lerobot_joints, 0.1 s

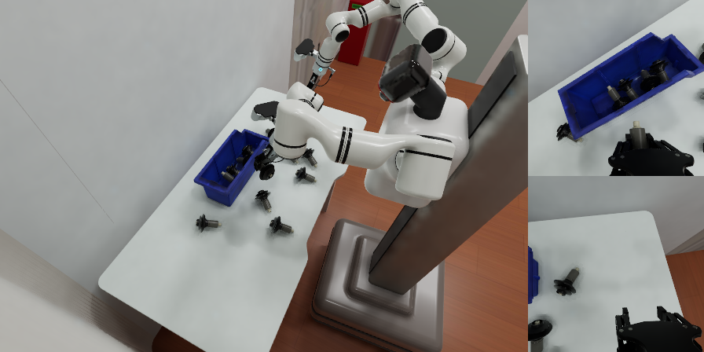R joints 48 49 -146 -92 79 60 51, 386 -367 162, 24 -11 -97, -19 -98 6, 52. L joints -84 -84 153 91 -66 -73 -58, 404 85 177, 38 4 -92, -48 -84 -24, 26. Camera 127 691 971, 25 -56 -79, -92 -40 0
{"right_j1.pos": 48.0, "right_j2.pos": 48.9, "right_j3.pos": -146.4, "right_j4.pos": -92.1, "right_j5.pos": 79.4, "right_j6.pos": 59.9, "right_j7.pos": 51.4, "right_grip.pos": 84, "left_j1.pos": -84.1, "left_j2.pos": -83.5, "left_j3.pos": 153.2, "left_j4.pos": 91.1, "left_j5.pos": -66.4, "left_j6.pos": -72.8, "left_j7.pos": -58.0, "left_grip.pos": 42}

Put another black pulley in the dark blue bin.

{"right_j1.pos": 48.0, "right_j2.pos": 48.9, "right_j3.pos": -146.4, "right_j4.pos": -92.1, "right_j5.pos": 79.4, "right_j6.pos": 59.9, "right_j7.pos": 51.4, "right_grip.pos": 84, "left_j1.pos": -85.1, "left_j2.pos": -82.9, "left_j3.pos": 154.0, "left_j4.pos": 81.2, "left_j5.pos": -64.5, "left_j6.pos": -69.8, "left_j7.pos": -50.3, "left_grip.pos": 0}
